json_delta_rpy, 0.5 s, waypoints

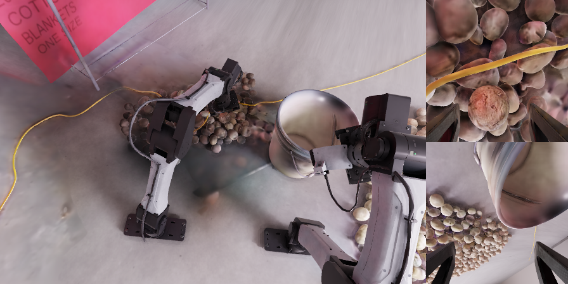R 173 -285 328, 44 -28 -86, 89 29 36, 78. L 450 39 96, 27 -12 -96, 26 -95 19, 65. Camera -124 42 848, 49 3 -87, 10 -100 2

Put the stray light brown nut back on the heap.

{"right": {"position": {"x": -0.7, "y": 0.0, "z": -0.3}, "rotation": {"roll": -0.2, "pitch": 0.1, "yaw": 0.7}}, "left": {"position": {"x": -24.8, "y": 47.8, "z": 130.0}, "rotation": {"roll": 5.3, "pitch": -6.4, "yaw": -14.2}, "grip": 0.69}}
